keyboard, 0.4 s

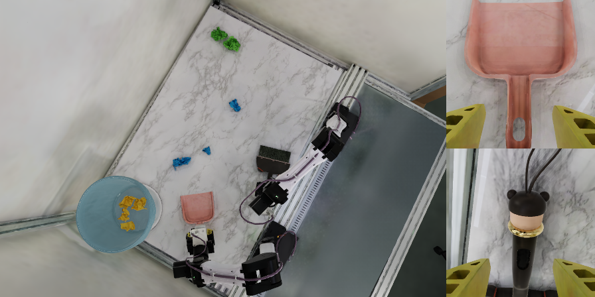R 192 1310 -7, 1 100 2, -99 1 17, 55. L -96 1281 -174, -8 80 60, 99 1 12, 55. Camera 1344, 0 99 14, 100 0 0

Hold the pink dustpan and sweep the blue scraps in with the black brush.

R> d2 f7 w3 l1 x11 L> d4 f7 w1 l1 x11
